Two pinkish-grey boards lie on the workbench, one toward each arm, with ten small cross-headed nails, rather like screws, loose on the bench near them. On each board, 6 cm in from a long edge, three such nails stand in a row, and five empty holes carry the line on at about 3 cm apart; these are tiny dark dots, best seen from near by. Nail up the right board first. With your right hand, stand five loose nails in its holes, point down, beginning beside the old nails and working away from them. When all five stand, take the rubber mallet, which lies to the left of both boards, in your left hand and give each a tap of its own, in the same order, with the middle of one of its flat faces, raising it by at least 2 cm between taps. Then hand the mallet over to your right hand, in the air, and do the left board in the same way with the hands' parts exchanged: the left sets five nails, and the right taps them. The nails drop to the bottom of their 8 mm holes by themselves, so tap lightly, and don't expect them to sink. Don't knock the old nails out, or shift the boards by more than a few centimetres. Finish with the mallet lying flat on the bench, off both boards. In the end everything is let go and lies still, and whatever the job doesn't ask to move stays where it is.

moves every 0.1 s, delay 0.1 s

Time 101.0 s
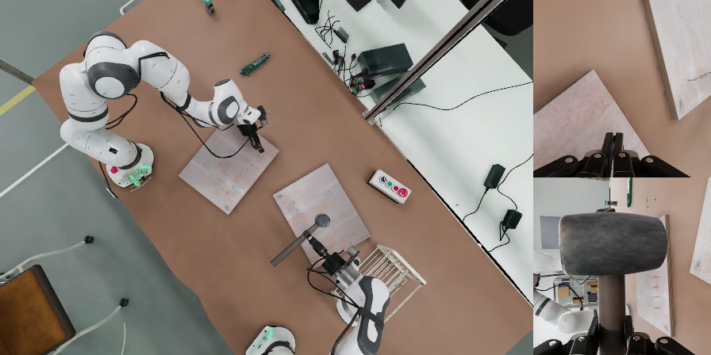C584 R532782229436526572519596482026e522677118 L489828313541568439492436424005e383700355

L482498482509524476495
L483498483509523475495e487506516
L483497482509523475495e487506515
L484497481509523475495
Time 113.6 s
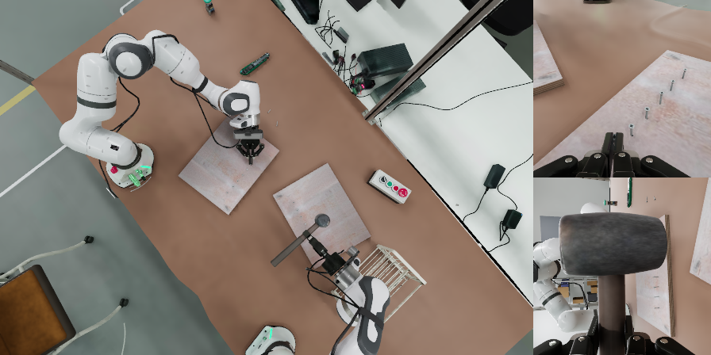C584 R532782229436526572519596482026e522677118 L479832302500554416400503502005e385721372

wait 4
L500502500
L500503501
L501506501
L501507500
L502508500
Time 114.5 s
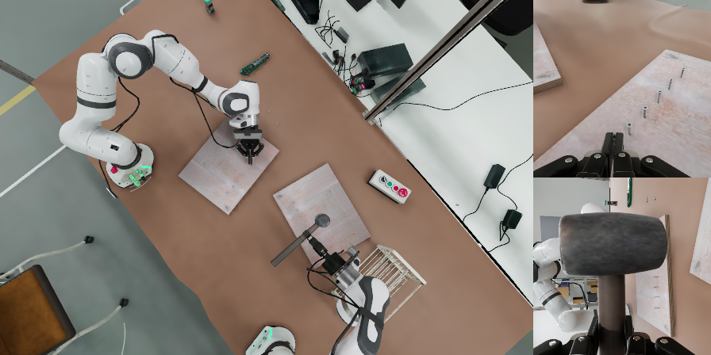C584 R532782229436526572519596482026e522677118 L478833303500554416400503502005e386722372

L502507500
L502506499
L501506498
L501505498
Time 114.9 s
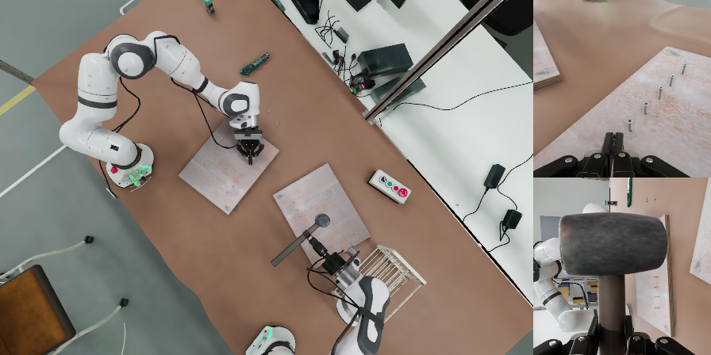C584 R532782229436526572519596482026e522677118 L479834302500554416400503502005e386722373

L501505499
L501505499
L501505499
L501505499
L501505499
L501505499
L501505499
L501500499
L501496499
L502494501
L502494503
L501500503
L501505501
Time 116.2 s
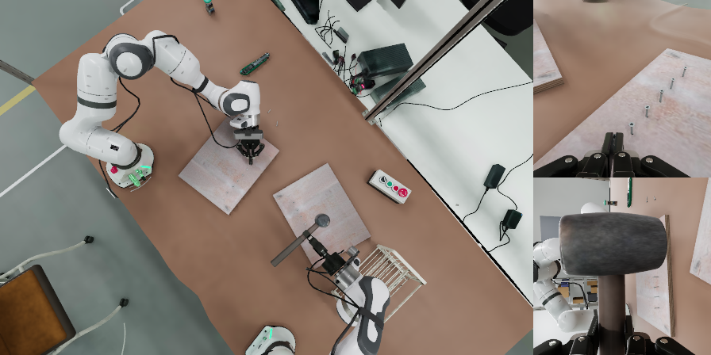C584 R532782229436526572519596482026e522677118 L479833303500554416400503502005e386722372

L501507499
L502507500
L502506499
L502505497
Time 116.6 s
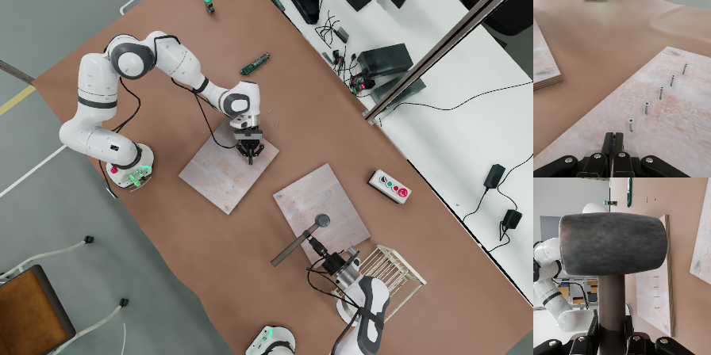C584 R532782229436526572519596482026e522677118 L479834303500554416400503502005e386723373

L501505497
L501505498
L501502500
hold
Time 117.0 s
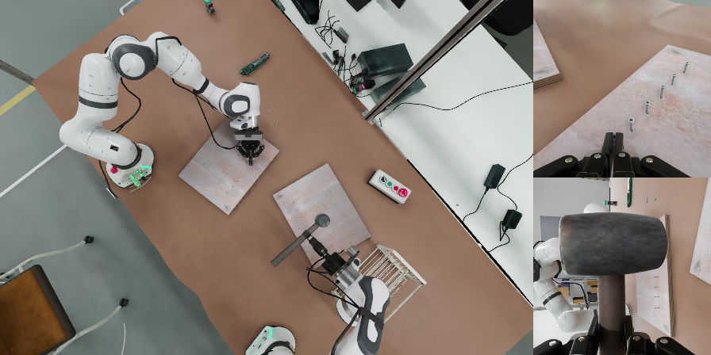C584 R532782229436526572519596482026e522677118 L479835302500554416400503502005e387723373

hold
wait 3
L501501500500500500514
L501500500500500500510
L501500500500500500510
